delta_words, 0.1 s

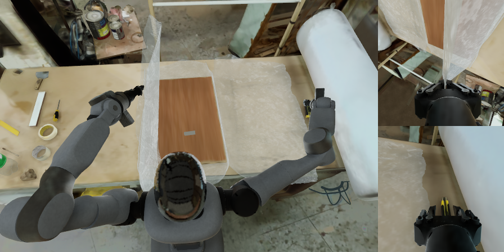R 755 1101 797, 30 72 63, 95 -26 -16, 46. L -210 769 635, 24 54 81, -86 50 -7, 6. Camera 1209, 0 87 49, 100 0 0

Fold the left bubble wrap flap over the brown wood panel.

R right 0 close 1 L right 30 down 15 tipaway 0 close 6
